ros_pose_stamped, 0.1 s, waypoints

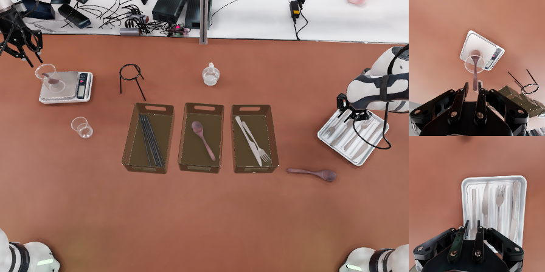R 547 -554 51, 1 0 -100, -70 -71 0, 24. L 647 592 216, -34 -21 -92, 54 -84 -1, 30. Camera -5 5 961, 45 -1 -89, 1 -100 2
right_pose: {position: {x: 0.5470, y: -0.5538, z: 0.0512}, orientation: {x: -0.925, y: 0.380, z: -0.003, w: 0.000}}
right_gripper: {position: 0.0242}
left_pose: {position: {x: 0.6467, y: 0.5922, z: 0.2157}, orientation: {x: 0.940, y: 0.275, z: -0.197, w: 0.052}}
left_gripper: {position: 0.0297}

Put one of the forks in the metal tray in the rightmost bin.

right_pose: {position: {x: 0.5501, y: -0.5531, z: 0.0279}, orientation: {x: -0.926, y: 0.376, z: 0.002, w: -0.001}}
right_gripper: {position: 0.0236}
left_pose: {position: {x: 0.6475, y: 0.5897, z: 0.2160}, orientation: {x: 0.942, y: 0.269, z: -0.194, w: 0.057}}
left_gripper: {position: 0.0293}
